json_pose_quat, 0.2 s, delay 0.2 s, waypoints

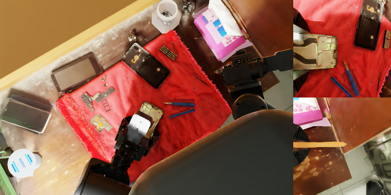R 207 -365 62, 13 -46 -88, -92 27 -27, 10. L 215 -1 30, 28 -48 -83, -86 -51 0, 71. Camera 157 24 919, 14 -9 -99, -53 -85 0
{"right": {"position": [0.207, -0.365, 0.062], "rotation": [0.083, 0.560, -0.792, 0.230], "gripper": 0.010}, "left": {"position": [0.215, -0.001, 0.030], "rotation": [0.144, 0.831, -0.474, 0.253], "gripper": 0.071}}

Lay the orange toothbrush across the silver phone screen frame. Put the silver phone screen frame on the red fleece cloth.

{"right": {"rotation": [0.081, 0.562, -0.791, 0.230], "gripper": 0.000}, "left": {"position": [0.216, -0.002, 0.027], "rotation": [0.143, 0.831, -0.473, 0.254], "gripper": 0.060}}
